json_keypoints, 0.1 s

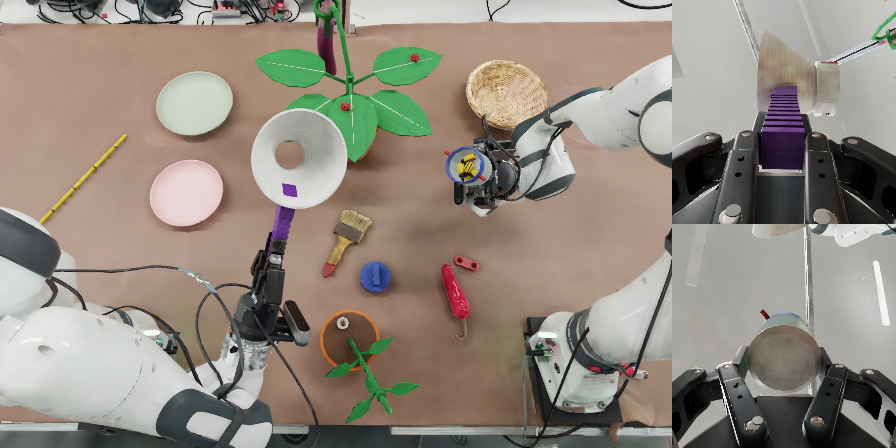R 276 -231 372, -27 56 78, -94 1 -33, 65. L 131 129 379, 80 -30 53, 60 35 -72, 23. Camera -84 17 1053, 35 1 -94, 0 -100 -1
{"right": {"points": [308.9, -298.2, 278.7, 316.5, -231.0, 386.6, 236.5, -230.0, 358.2]}, "left": {"points": [35.3, 165.2, 316.2, 143.9, 136.7, 363.8, 117.8, 121.5, 394.7]}}

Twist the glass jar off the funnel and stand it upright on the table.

{"right": {"points": [309.7, -299.3, 283.3, 298.1, -231.5, 384.1, 256.2, -231.4, 369.5]}, "left": {"points": [39.3, 178.8, 315.7, 146.2, 159.0, 367.5, 135.8, 147.5, 380.6]}}
